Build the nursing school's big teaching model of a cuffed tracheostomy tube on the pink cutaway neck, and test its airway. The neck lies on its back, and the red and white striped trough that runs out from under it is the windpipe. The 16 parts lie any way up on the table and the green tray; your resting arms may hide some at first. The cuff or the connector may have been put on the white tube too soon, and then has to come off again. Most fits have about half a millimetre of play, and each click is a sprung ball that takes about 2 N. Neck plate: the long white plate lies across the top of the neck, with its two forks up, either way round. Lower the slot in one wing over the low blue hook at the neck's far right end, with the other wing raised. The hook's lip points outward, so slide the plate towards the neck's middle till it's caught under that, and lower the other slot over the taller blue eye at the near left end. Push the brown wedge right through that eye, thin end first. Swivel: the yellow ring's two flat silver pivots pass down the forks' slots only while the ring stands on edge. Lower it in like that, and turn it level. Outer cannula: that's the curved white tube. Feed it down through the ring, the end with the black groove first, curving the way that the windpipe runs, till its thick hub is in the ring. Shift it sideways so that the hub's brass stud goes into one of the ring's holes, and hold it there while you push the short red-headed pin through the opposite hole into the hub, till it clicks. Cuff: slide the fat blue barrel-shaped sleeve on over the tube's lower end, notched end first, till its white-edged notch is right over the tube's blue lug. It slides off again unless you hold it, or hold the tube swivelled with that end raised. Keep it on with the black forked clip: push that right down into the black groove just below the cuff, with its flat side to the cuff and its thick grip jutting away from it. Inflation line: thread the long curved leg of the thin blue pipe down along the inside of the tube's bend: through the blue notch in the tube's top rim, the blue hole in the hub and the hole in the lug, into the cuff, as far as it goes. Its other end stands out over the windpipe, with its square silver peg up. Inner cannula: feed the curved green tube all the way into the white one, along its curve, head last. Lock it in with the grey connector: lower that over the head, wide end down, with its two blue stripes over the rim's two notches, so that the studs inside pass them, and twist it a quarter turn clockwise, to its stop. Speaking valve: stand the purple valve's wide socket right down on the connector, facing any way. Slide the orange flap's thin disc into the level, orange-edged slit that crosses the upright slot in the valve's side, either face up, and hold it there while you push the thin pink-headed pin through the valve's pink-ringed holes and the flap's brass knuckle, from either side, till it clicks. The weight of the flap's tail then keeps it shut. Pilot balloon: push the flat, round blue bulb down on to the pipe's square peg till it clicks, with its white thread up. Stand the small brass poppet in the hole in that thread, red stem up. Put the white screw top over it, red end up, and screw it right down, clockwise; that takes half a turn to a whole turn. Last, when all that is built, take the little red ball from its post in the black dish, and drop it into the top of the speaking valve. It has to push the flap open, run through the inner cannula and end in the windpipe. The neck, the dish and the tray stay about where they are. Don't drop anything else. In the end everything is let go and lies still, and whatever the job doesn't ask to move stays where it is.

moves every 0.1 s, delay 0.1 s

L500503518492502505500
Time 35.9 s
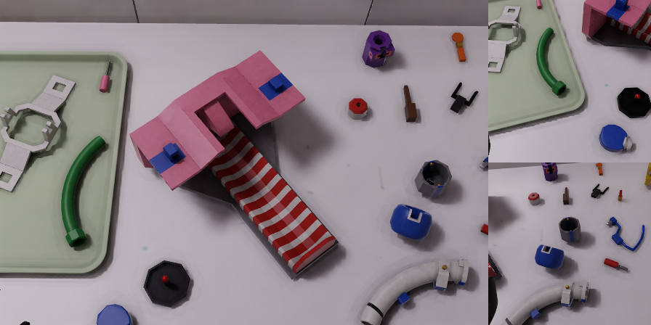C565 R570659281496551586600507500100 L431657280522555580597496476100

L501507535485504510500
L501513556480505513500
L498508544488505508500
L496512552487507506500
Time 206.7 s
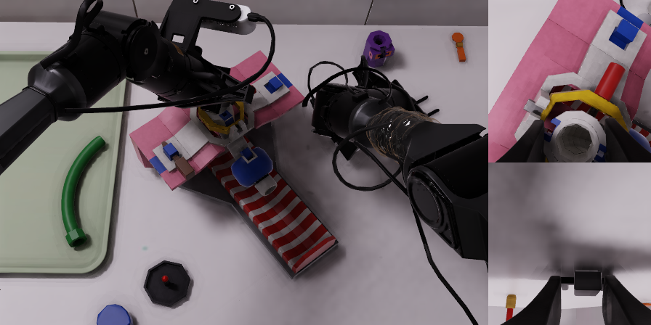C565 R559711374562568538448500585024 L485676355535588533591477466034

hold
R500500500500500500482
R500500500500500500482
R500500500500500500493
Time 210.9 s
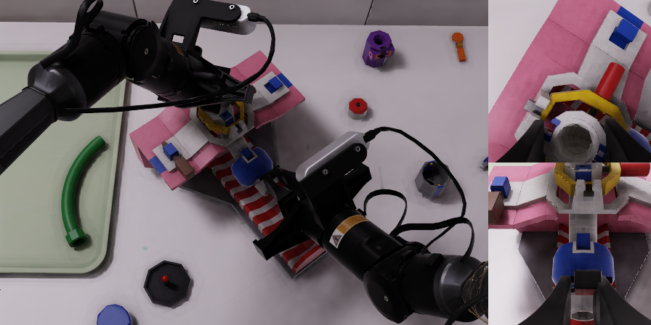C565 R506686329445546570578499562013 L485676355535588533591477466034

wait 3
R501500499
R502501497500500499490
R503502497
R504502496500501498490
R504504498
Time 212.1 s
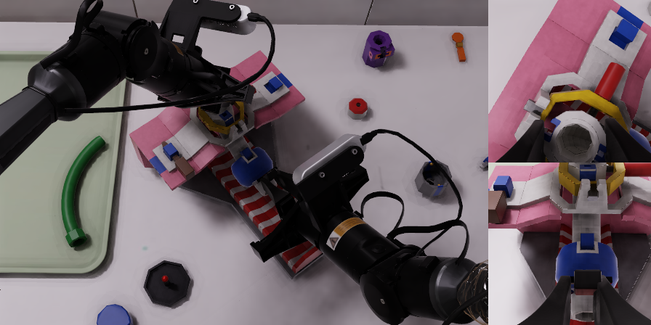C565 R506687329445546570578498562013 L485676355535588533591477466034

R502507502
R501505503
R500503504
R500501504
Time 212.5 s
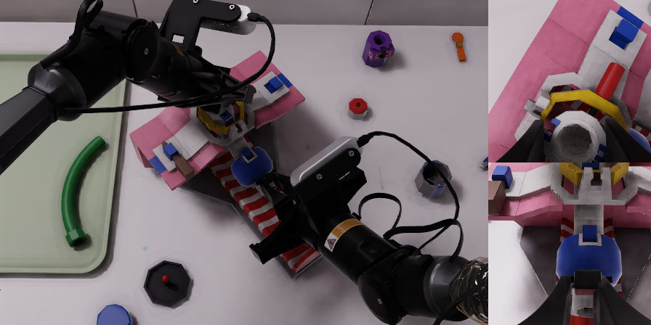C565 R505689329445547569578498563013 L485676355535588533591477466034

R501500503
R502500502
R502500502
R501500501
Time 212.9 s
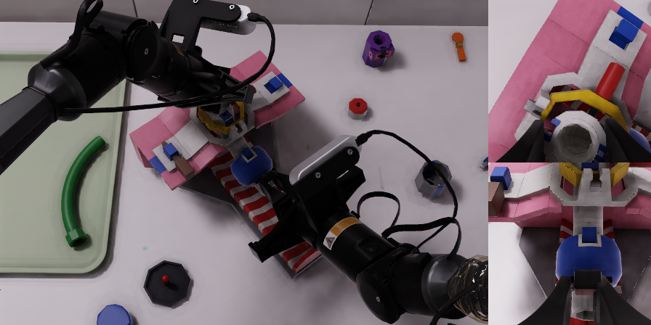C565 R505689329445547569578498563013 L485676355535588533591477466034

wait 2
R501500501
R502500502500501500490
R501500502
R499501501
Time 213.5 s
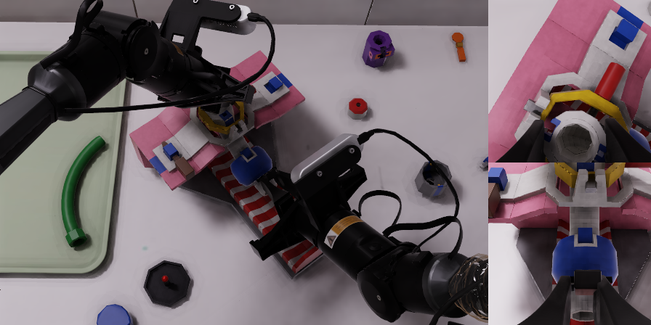C565 R506689330446547570578498562013 L485676355535588533591477466034

R499503501
R499504501
R499504502
R499504502
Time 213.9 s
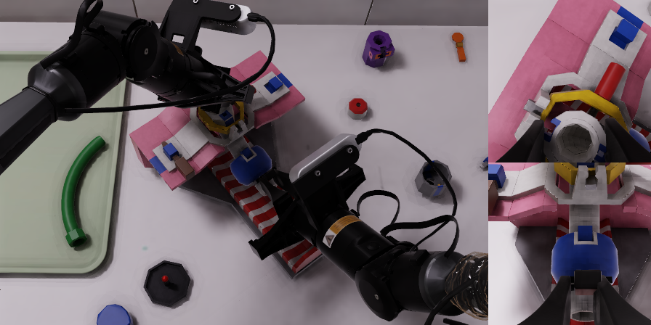C565 R505690330446547570578498562013 L485676355535588533591477466034

R499504501
R499505500
R500500500
R500500500
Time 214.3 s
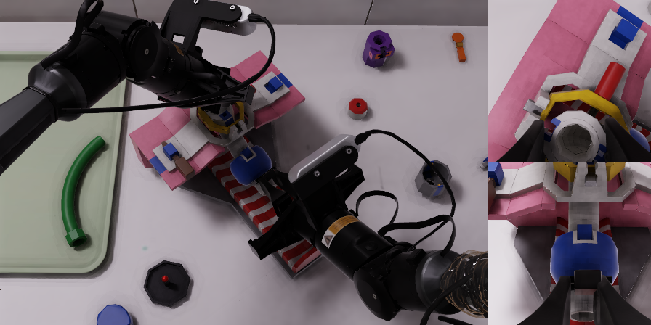C565 R505691330446547570579498562013 L485676355534588534591477466034

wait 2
R500501498
R499501497501501502490
R499502497
R500502498500501501490
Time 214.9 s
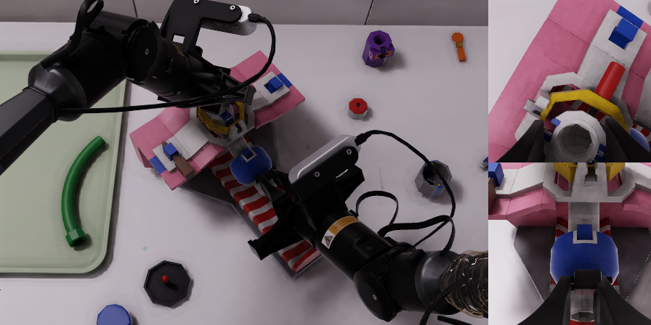C565 R505691330446546570579498562013 L485676355534588534591477466034

R500503498
R500504498
R500504499
R500505500
R500506501
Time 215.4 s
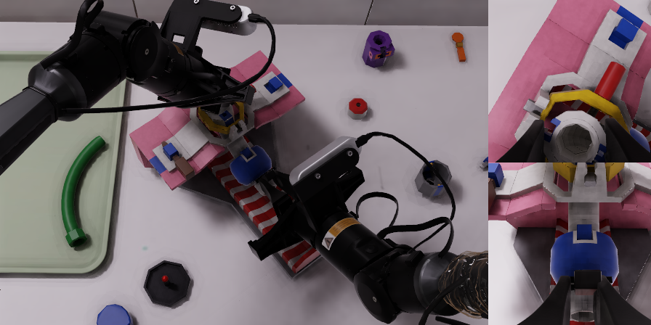C565 R505691330446546571579498562013 L485676355534588534591477465034

R500500500500500500490
R500500500
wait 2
R500501498
R500500496501500500490
R500500496
R501500498
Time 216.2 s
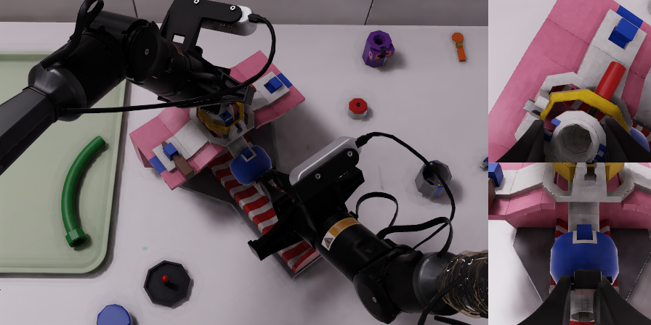C565 R505691331446545571579498561013 L485677355534588534591477465034

R500501497
R500501497
R501501497
R500501497
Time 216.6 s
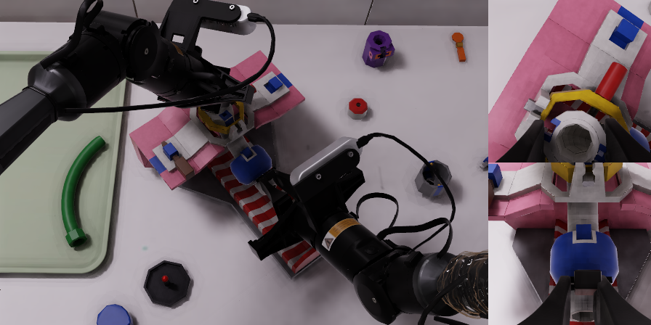C565 R505691331446545571579498561013 L485676355534588533591477466034

R500501498
R500501498
R500501498
R500501498
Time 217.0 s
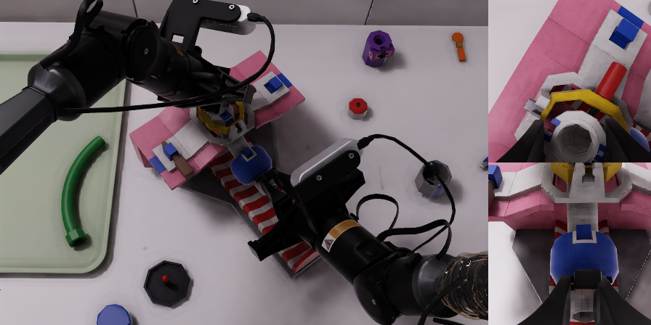C565 R505691330446544572579498561013 L485676355534588533591477466034

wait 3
R501501499
R501501499
R501502499
R500503500
R500504500
R500505501
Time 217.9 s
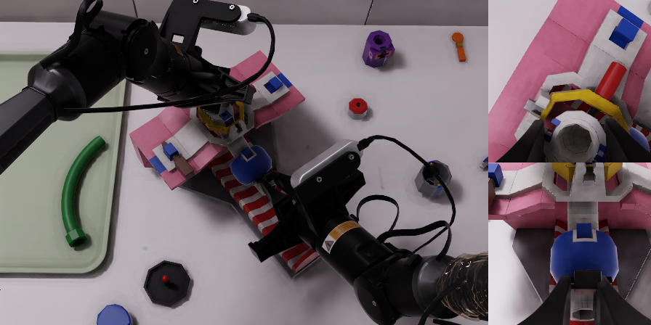C565 R505691330446544572579498561013 L485677355534588533591477466034

R500506501
R500506501
R500507501
R499507502
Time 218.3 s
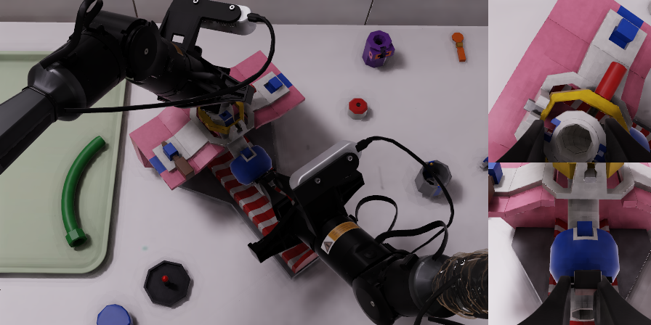C565 R505692330446544572579497561013 L485677355534588533591477466034

R499508502
R499508502
R500509501
R500509501
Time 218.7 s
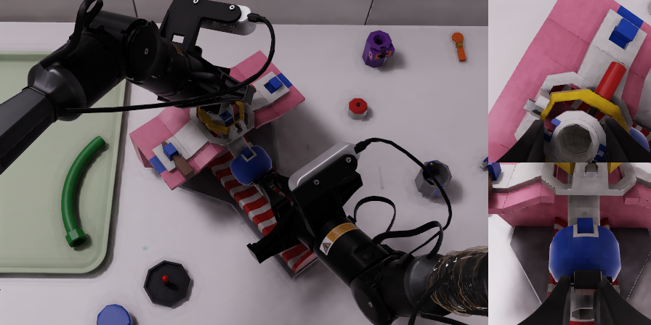C565 R505693331446543572579497561013 L485677355534588533591477466034

R501508501
R501507500
R501506500
R501506500
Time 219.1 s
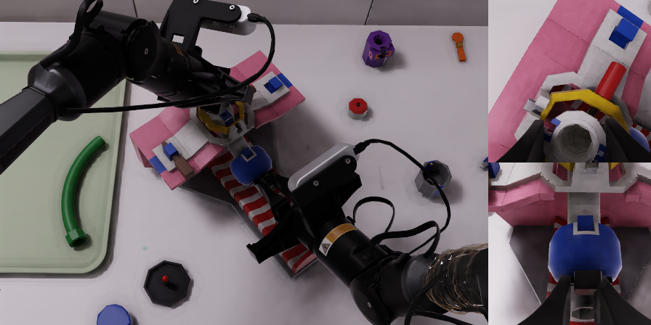C565 R505694331446543572579497561013 L485677355534588533591477466034

R501505500
R501505500
R501505500
R501505500
R501504500
R501503499
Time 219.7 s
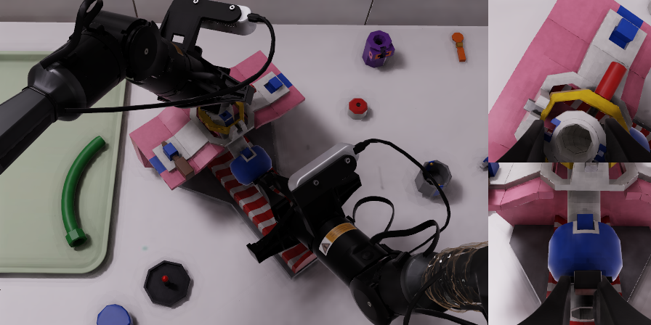C565 R505695331446543572579498561013 L485677355534588533591477466034

R501503499
R501503499
R501503499
R501503499
R501502499
R501502499
R501502500
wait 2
R500500500500500500514
R500498500501500501508
R502496498
R501486499504500503500
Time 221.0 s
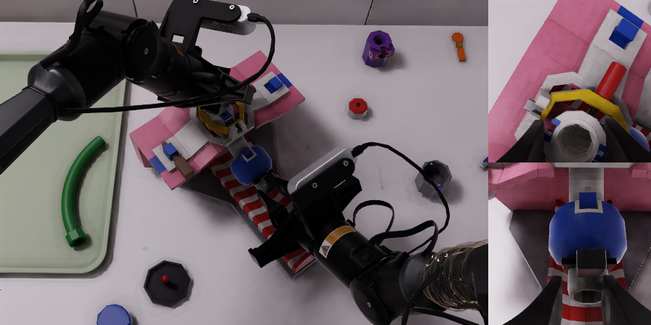C565 R506698330447548570579498562022 L485677355534588533591477466034

R500484499505500503500
R500480499505500504500
R500478499506500504500
R501478499506500504500
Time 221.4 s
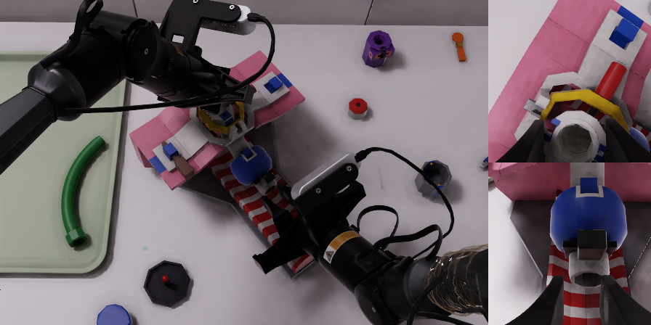C565 R507698328447549569579498562021 L485677355534588533591477466034

R501479500506500504500
R500480502506500504500
R498481503506501504500
R497482504506501504500
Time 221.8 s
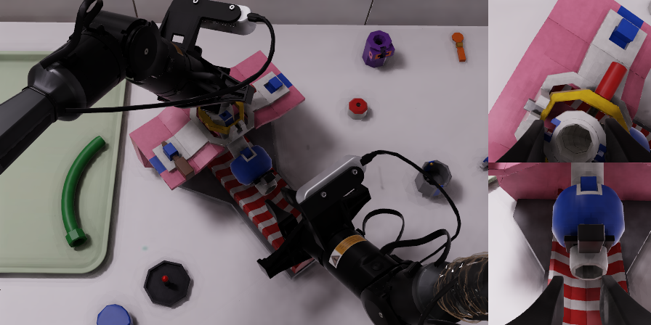C565 R508697326447549569578498562021 L485677355534588533591477466034

R497482505506500504500
R498482505506500504500
R498482505506501504500
R497484505505500504500
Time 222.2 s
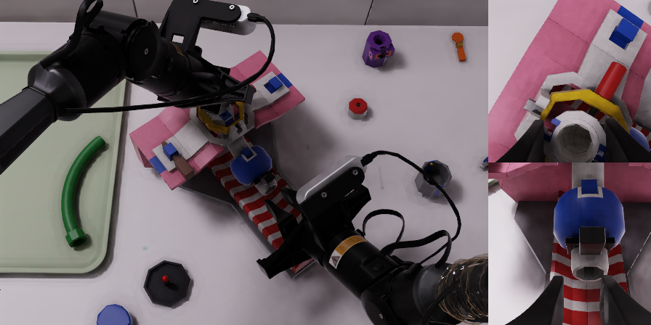C565 R508696326446548569578498562021 L485677355534588533591477466034

R498488504504500503500
R499492503503500502500
R499496502
hold
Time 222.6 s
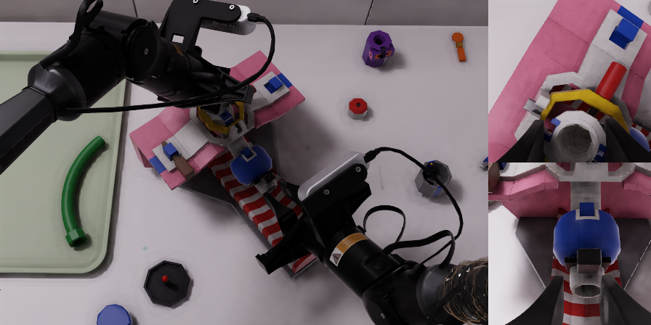C565 R507693327445544571579498562021 L485677355534588533591477466034

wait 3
L501498500502500502490
L502497499504500504490
L503497498506500505490
L501497499507500506490
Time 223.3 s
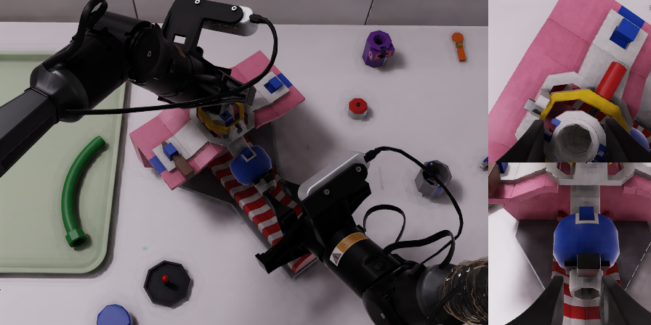C565 R507693327445543571579498562021 L485676355532588535592480466034

L501497499507500506490
L501497499507499506490
L501497499507499506490
L501497499507500506490
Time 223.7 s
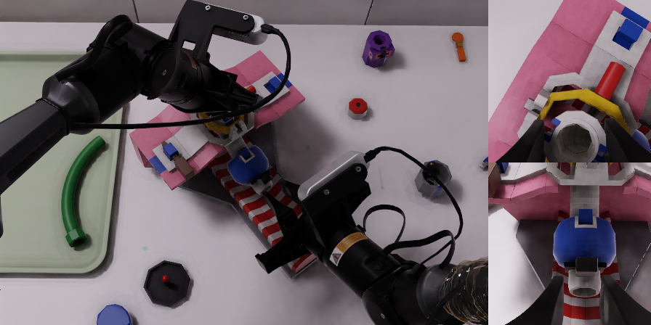C565 R507693327445543571579498562021 L486676355526588541593489465034

L501497499505500504490
L500497499503500502490
L501498499
L501498499
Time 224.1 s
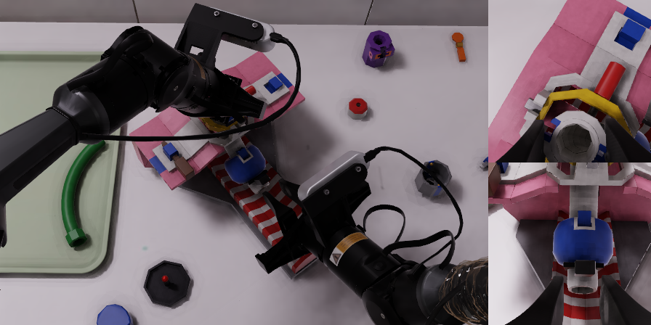C565 R507693327445543571579498562021 L486676354522587544593495464034

L501497499
L501497499
L501498499
hold
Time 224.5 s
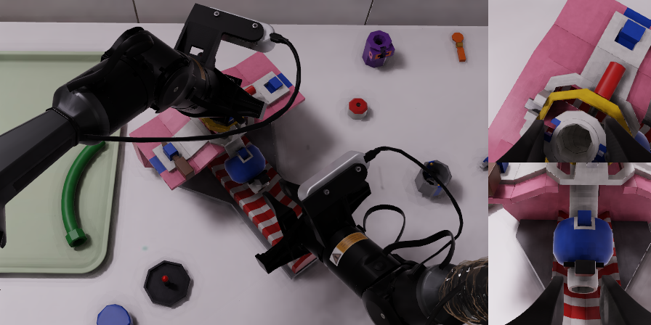C565 R507693327445543571579498562021 L486676354522587545593495464034

hold
hold
hold
L500499501500500500514
L501499501500500499514
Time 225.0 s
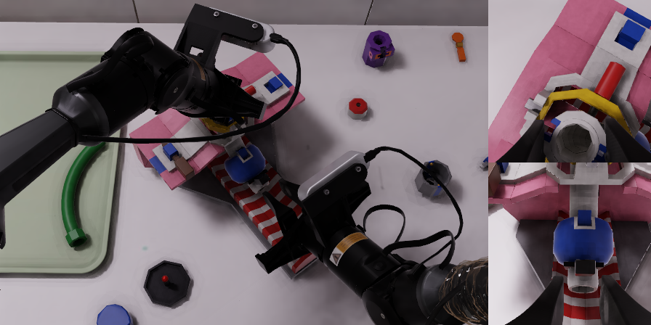C565 R507693327445543571579498562021 L486676354522587545593495464035

L500495498500500499509
L501492496
L499488493
L498485491
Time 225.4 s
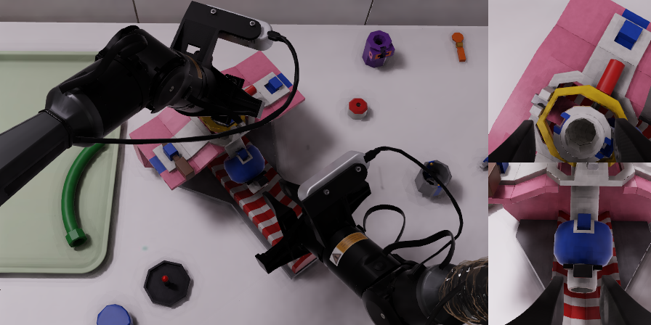C565 R507693327445543571579498562021 L486674354522586546593495464046

L500490494
L502497497
L504501499
L504502500
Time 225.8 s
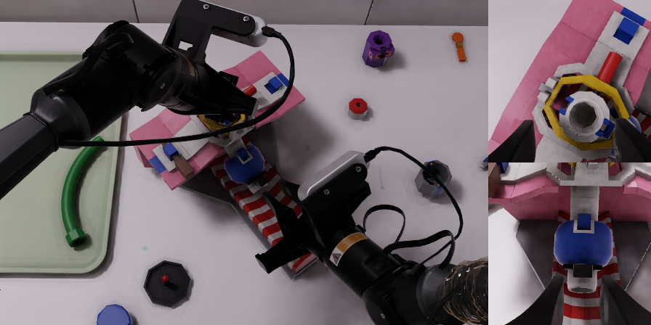C565 R507693327445543571579498562021 L484670352521586546593495465046

L504502500
L505502500
L504501500
L504501500
L503501500
L503501501
L502501501
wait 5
R519502506497504496500 L493490487502506499500
R537505512494508492500 L486481475504511497500
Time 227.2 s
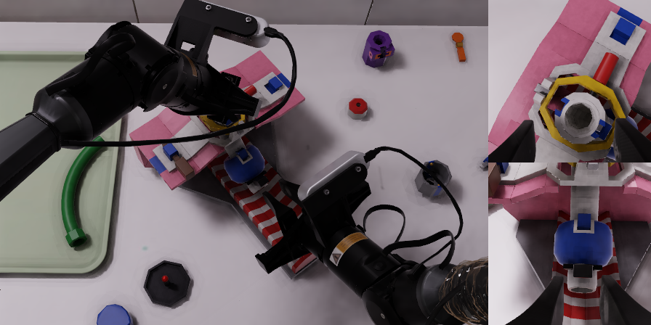C565 R508693328445544572579498562021 L485670351522586545593495464046

R556508524488513489500 L477469458509517494500
R567511532483516487500 L471460448513520492500
R570512540477517488500 L470460444518520492500
R569512543473517489500 L470463445521519492500
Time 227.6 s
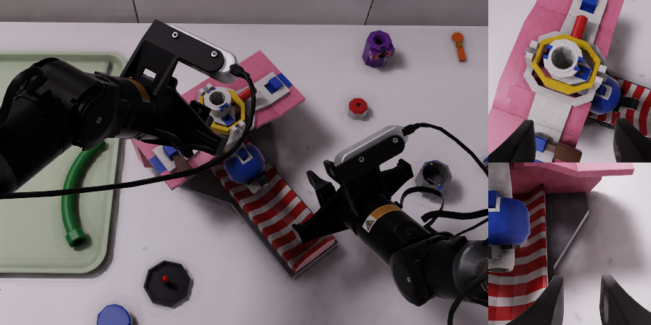C565 R525694337462558572586495550021 L478660337537580547584493446046

R573508536472514490500 L475472455520515494500
R576505527473512490500 L480479464518511495500
R580502516477508488500 L488488480511506497500
R585499510480506485500 L493495491505502498500
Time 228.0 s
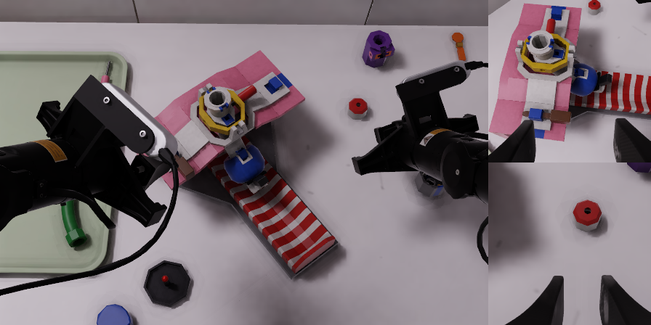C565 R548694351480579558593497536021 L470651322552565555572500431046

R583508494475499485500 L496499497
R579520481469494486500 L496500499
R563532462465489489500 L496500499
R550537450463486493500 L496500499
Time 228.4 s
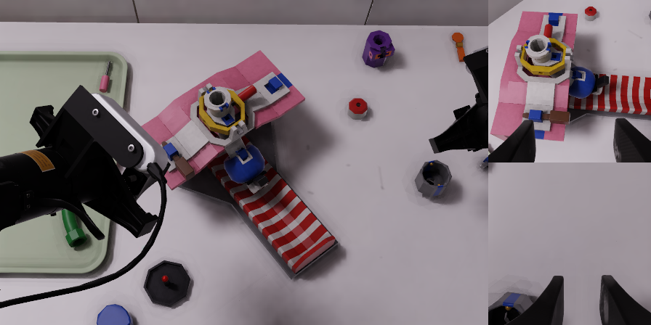C565 R575696352495593535592491537021 L469650321554563556571501430046

R534532451468487497500 L497501499
R523524457474489499500 L498501499
R512512473484494500500
R505505485491497500500
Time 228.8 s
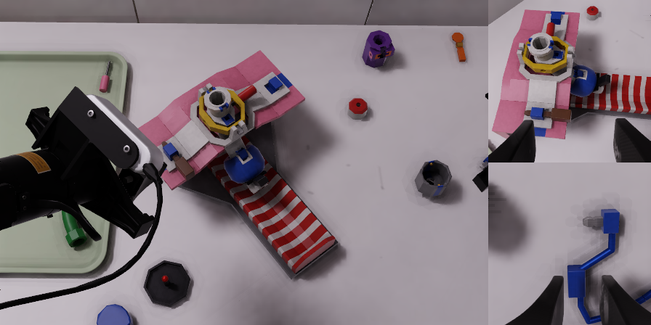C565 R588705339497600504586501550021 L469650321554563556572501430046

R501500493496499501500
R500500495
R499500495
R499500495
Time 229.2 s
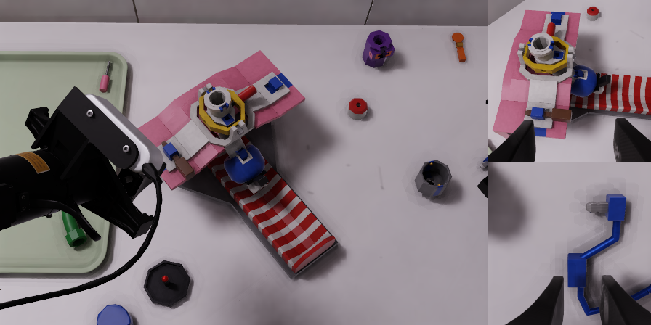C565 R588705338497600500585502552021 L468650321554563556572501431046

R499500496
R499500497
hold
hold
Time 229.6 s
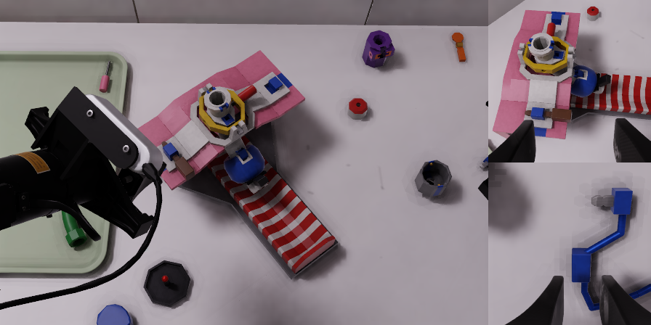C565 R588705337497600498585504553021 L468650321554563556572501431046

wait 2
R499506500
R498511499501500500500
R498514499
R498512499
R498511500
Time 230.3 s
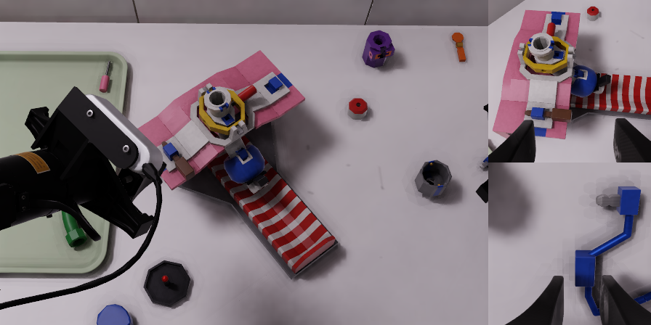C565 R588708337496600498585505552021 L468650321554563556572501431046

R498511500
R499512500
R499511499
R499510499
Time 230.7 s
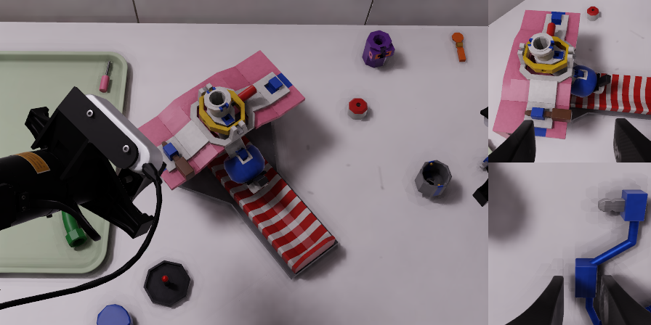C565 R588710337496600498585504553021 L468650321554563556572501431046

R499510499
R499507500
R499505500
R499504499
